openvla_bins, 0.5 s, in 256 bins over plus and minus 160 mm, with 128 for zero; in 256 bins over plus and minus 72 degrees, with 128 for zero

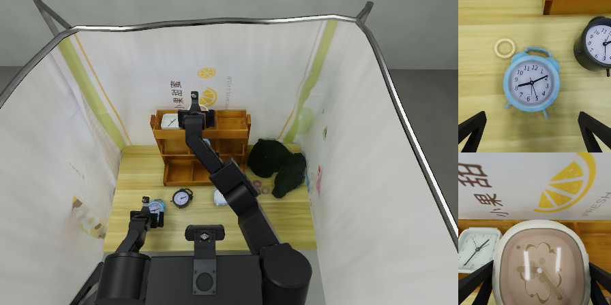R -129 -148 1130, -4 -28 96, 100 -2 4, 92. L -365 294 1295, -1 -2 100, 100 3 1, 99. Camera 1355, 3 -52 -85

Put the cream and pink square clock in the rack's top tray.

128 127 129 128 128 128 130 128 128 128 128 128 128 255
